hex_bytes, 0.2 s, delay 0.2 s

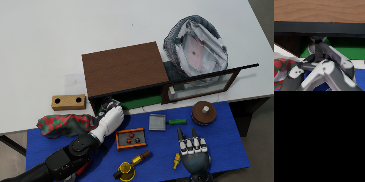R 129 743 256, -71 -3 71, -21 -94 -25, 32, tips -75 87 152, -81 139 161, -83 101 130, -110 121 131, -97 103 84. L -102 871 392, -19 74 64, 96 2 26, 12, tips 65 102 153, 68 139 158, 74 111 130, 101 133 132, 88 112 84. Camera 957, 0 89 46, 100 0 0

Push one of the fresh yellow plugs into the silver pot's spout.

80080080080080080089380080080080080080080080080080080080080080080080C7EA87185F80B7ABFFF800800800800800800800800800800800800800800800
